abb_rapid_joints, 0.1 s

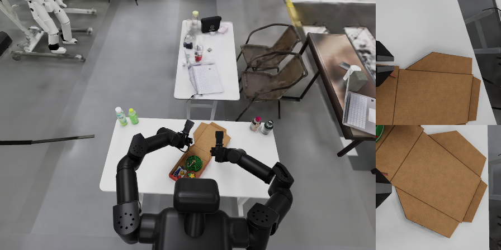R joints -57 -42 78 -94 -114 26 -60, 526 -151 113, 50 -1 -87, -1 -100 0, 0. L joints -83 17 -113 -64 118 28 21, 597 23 110, 45 -26 -85, -43 -90 5, 7. Camera -103 28 1376, 55 1 -84, 3 -100 1
T_ROB_R: MoveAbsJ [-57.4,-41.5,77.9,-94.4,-114.1,26.2,-60.2], vmax, fine, tool0;
T_ROB_R: g_MoveTo 0.0;
T_ROB_L: MoveAbsJ [-82.9,16.7,-113.3,-63.6,117.8,27.9,21.5], vmax, fine, tool0;
T_ROB_L: g_MoveTo 6.9;

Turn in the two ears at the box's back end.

T_ROB_L: MoveAbsJ [-83.5,15.7,-114.6,-62.1,114.6,27.7,17.8], vmax, fine, tool0;
T_ROB_L: g_MoveTo 4.9;
